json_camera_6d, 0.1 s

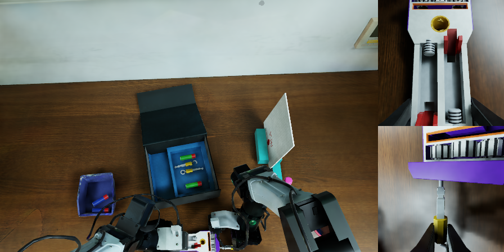R 132 330 862, -21 84 51, 0 -52 85, 10. L -38 326 871, 64 36 68, 2 88 -48, 44. Camera 941, -1 -47 -88
{"right": {"position": [0.132, 0.330, 0.862], "rotation": [-0.978, -0.176, -0.111, -0.003, -0.520, 0.854], "gripper": 0.010}, "left": {"position": [-0.038, 0.326, 0.871], "rotation": [0.764, -0.327, -0.556, 0.024, 0.876, -0.482], "gripper": 0.044}}

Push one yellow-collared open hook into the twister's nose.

{"right": {"position": [0.125, 0.328, 0.862], "rotation": [-0.974, -0.191, -0.123, -0.006, -0.521, 0.854], "gripper": 0.000}, "left": {"position": [-0.037, 0.326, 0.871], "rotation": [0.765, -0.333, -0.551, 0.031, 0.874, -0.485], "gripper": 0.030}}
